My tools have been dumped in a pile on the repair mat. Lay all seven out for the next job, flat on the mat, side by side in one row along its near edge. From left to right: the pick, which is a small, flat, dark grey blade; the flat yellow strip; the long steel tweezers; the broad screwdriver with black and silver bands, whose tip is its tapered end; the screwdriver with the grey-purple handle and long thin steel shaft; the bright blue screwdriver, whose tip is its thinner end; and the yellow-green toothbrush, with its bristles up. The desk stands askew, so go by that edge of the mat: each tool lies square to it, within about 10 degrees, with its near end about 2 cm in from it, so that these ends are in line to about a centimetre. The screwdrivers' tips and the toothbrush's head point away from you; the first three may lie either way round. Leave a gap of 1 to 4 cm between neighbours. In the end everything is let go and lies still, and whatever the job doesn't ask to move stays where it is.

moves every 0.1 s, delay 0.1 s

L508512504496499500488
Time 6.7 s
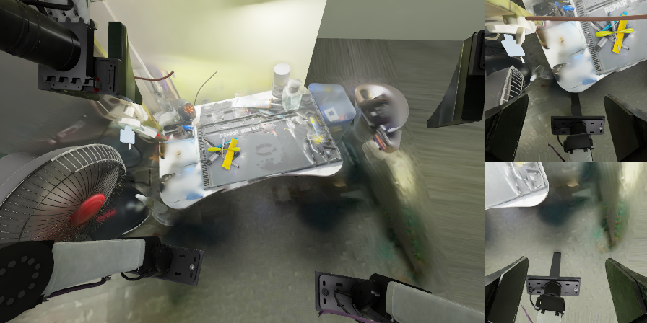C564 R578565298506587549599502485087 L436563325507587549599501484087

L515524509491497499488
L521535513488495499493
L517531514489494500500
L516531514490493500489
L516530514491492501488
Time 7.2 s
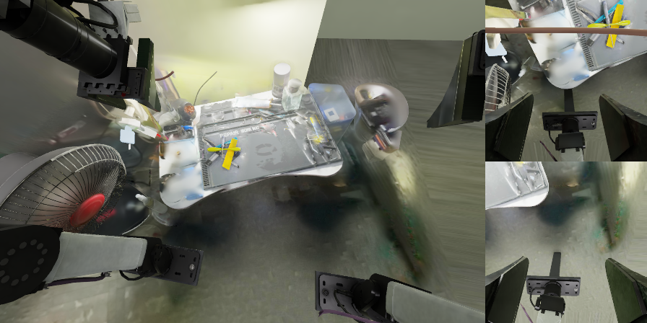C564 R578565298506587549599502485087 L442573327508592537599498484074

L519535515489492501493
L516530513491493501500
L516530513491492501488
L517531512490491501488
L521536514488491501493
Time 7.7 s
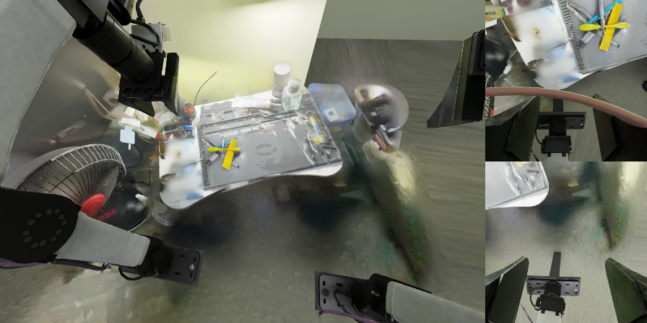C564 R578565298506587549599502485087 L449585332506597525599496490056

L517531511489493502500
L517530512490493502488
L518527512491492502488
L521530514490492502493
L517525512492493502500
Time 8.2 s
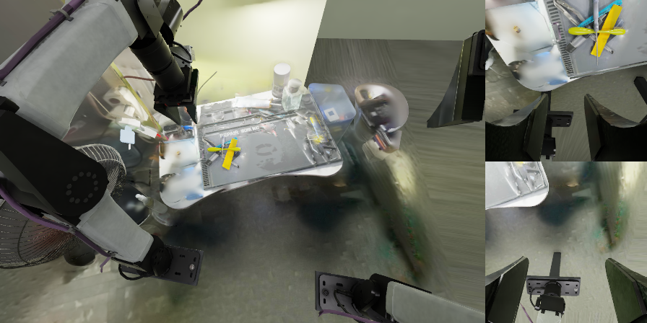C564 R578565298506587549599502485087 L457600336504599509600497497041

L517526511491493502490
L518526512491493502490
L522530512489493502493
L516524505490495502500
L512523500490495502494
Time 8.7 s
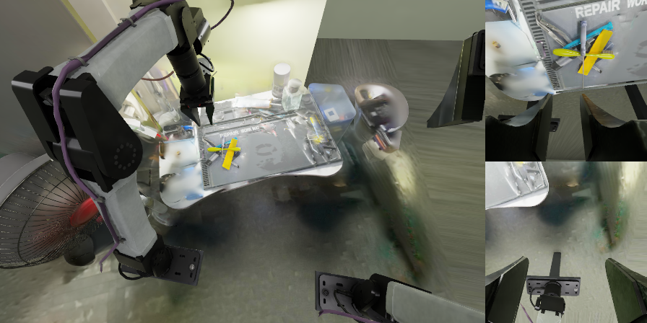C564 R578565298506587549599502485087 L464613343501600500600499504031

L509519498491495502495
L510519500492496501500
L510519498492497501500
L508517496493497501500
L507513497495498500500
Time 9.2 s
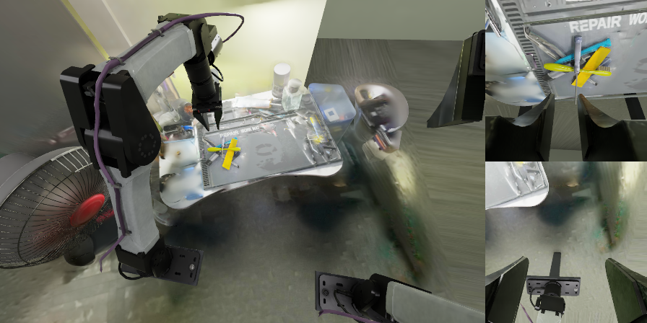C564 R578565298506587549599502485087 L467622344499600492600501507026

L505511498496498500500
L505512498496499500500
L504513497496499500500
L504514496496499500500
L504514495496499500500
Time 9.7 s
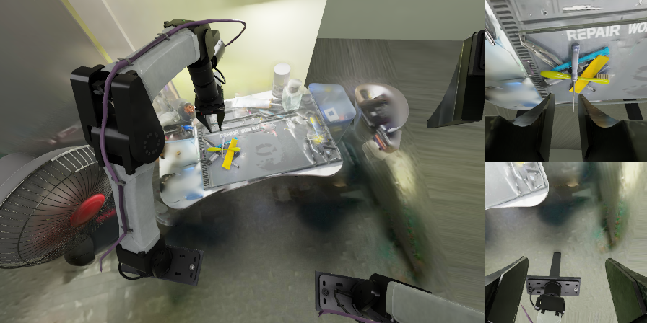C564 R578565298506587549599502485087 L468625346500600493600501508026

L503514493495499501500
L503512492494499501500
L503510491494499501500
L502509491494499501500
L502507491494499501500
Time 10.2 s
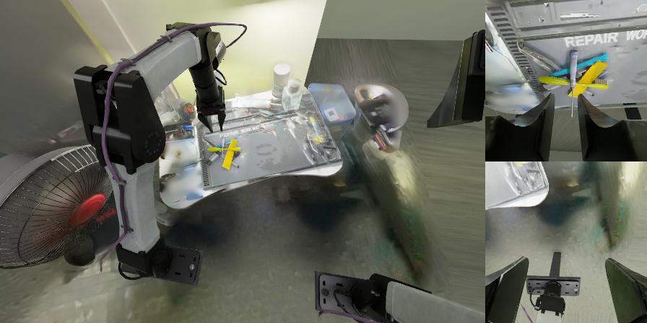C564 R578565298506587549599502485087 L468627346500600493600501508026

L502507491494499501500
L502507491494499501500
L502507491494499501500
L502506491495499501500
L502505492495499500500
L501502492496499500500
L500501493496499500500
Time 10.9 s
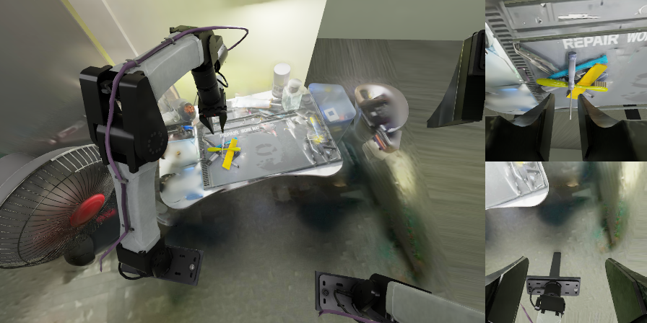C564 R578565298506587549599502485087 L469629346500600491600501509026

L499501493497499501500
L499501493497500501500
L499501493497500501500
L499501493497500501500
L499501493497500501500
L498501493497500501500
L498501493497500501500
L498501493497500501500
L498501494497500501500
L498501494497500501500
L499500494497500501500
L499500494497500501500
L499500494497500501500
L498500494497500501500
L500511496495500500500
L502520498493499500500
L503526500492499500500
L503517502495499500500
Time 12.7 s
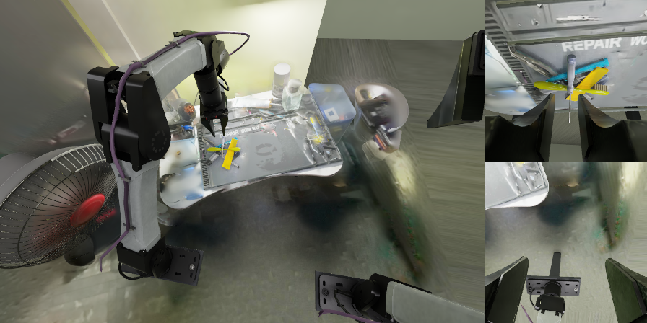C564 R578565298506587549599502485087 L469633345499599486600502509026

L503509505498499499500
L503503507500499498500
L504504508
L503507506499500499500
L502505505
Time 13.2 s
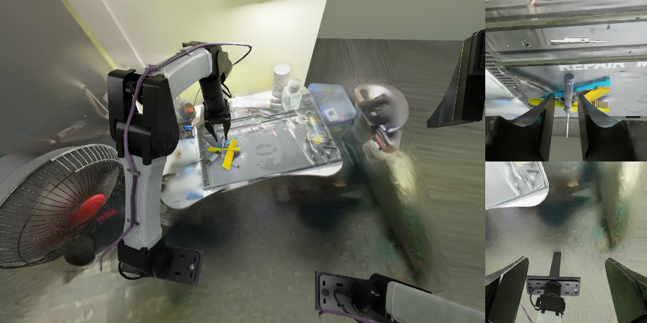C564 R578565298506587549599502485087 L470640345499598481600503509026

L502504506
L502503506
L502504507
L502506507
L502505507
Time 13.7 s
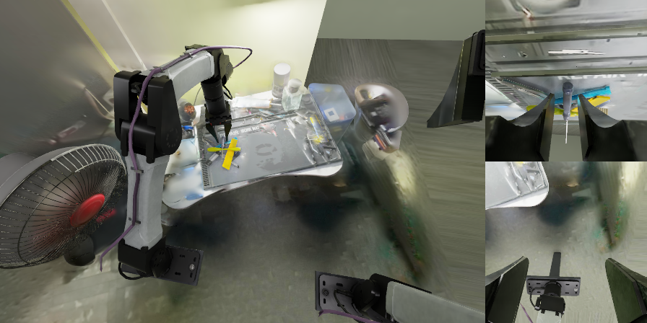C564 R578565298506587549599502485087 L470642345499598480600503509026

L502505507
L501505506
L501505505
L501505505
L501505505
L501505505
L501505505
L501505505
L501505505
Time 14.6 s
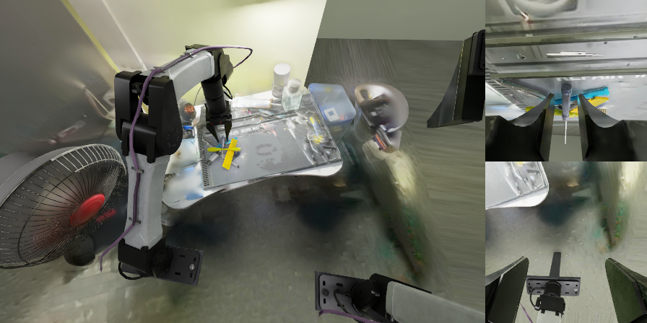C564 R578565298506587549599502485087 L470642346499598480600502509026

L500504504
L500504503
L499504503
L499504503
L500504503
L500504503
L499504503
L499504503
L499504503
L500504503
L500504503
L499504503
L499501504
L499498506
L499499505
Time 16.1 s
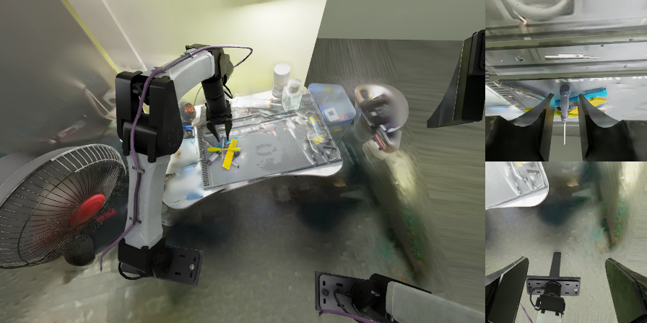C564 R578565298506587549599502485087 L471642346500598481600502509026

L499497502
L498496500
L498497500
L498497500
L499497500
L498497500
L498496500
L498497500
L498496500
L498496500
L498497500
L498497500
L498496500
L498496500
L498497500
L498496500
L498497500
L498497500
L498497500
L498497500
L498496500
L499497500
L499497500
L499497500
L499497500
L499497500
L499497500
L499497500
L499497499501500500474
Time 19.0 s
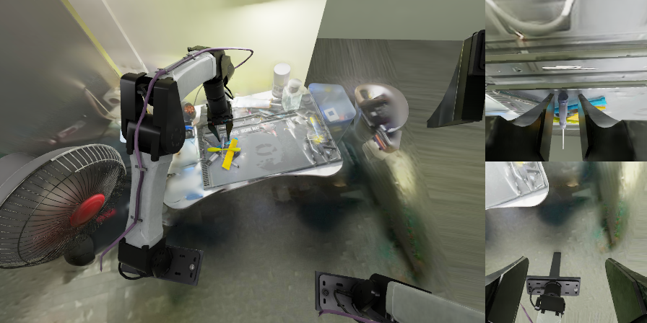C564 R578565298506587549599502485087 L471644347500598480600502509026

L500497499501500500474
L498497500501500500489
L498496500501500500491
L498496500501500500490
L499496500501500501490
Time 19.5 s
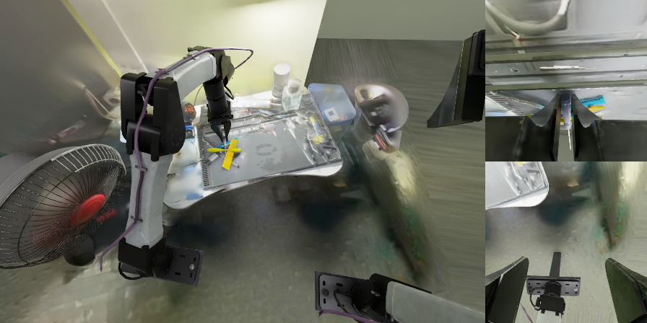C564 R578565298506587549599502485087 L472644347501598480600501510011

L499490500502500500491
L499483501504500500490
L499471502506500499491
L499459503509501498490
L504451501510508497490
L509445498511515495491
L514452493509526495490
L520461487506535495491
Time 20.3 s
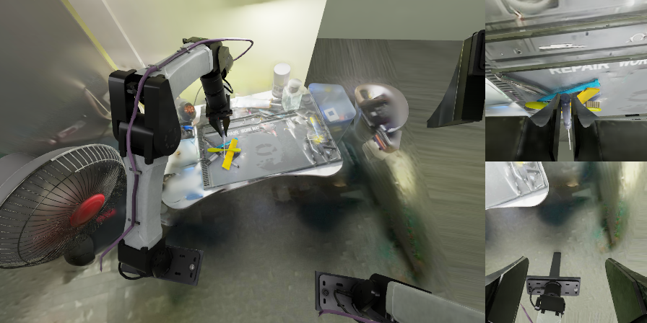C564 R578565298506587549599502485087 L473637348503599486600498503011

L524469483504543496490
L525472483503547496490
L524473484503548495491
L523475485502549495490
L522478484501549495490
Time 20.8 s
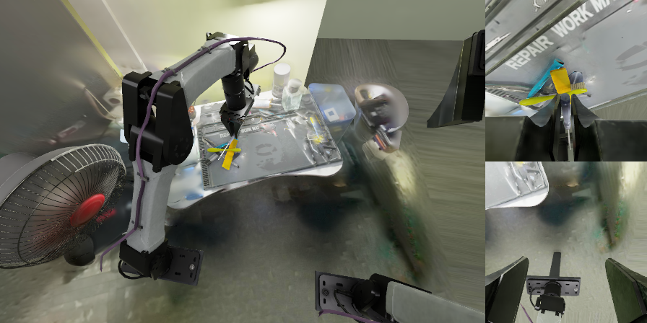C564 R578565298506587549599502485087 L486633342501599489588494453011

L523479484501549494491
L524482483500549494491
L524482482499550494490
L524482483499550493490
L525482484499550493490
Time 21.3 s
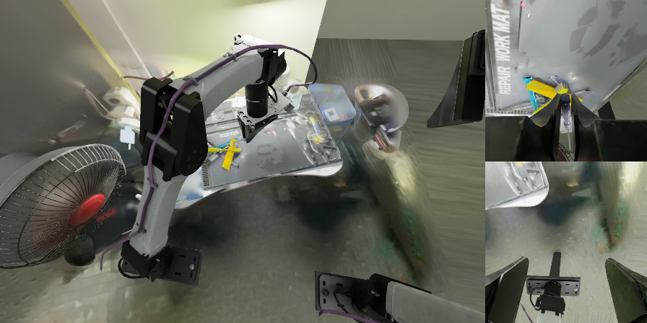C564 R578565298506587549599502485087 L499631335501599489545490411011

L524484483499550493490
L524484483499550493490
L524485483499550493491
L525484483499549493491
L525484483499549492490
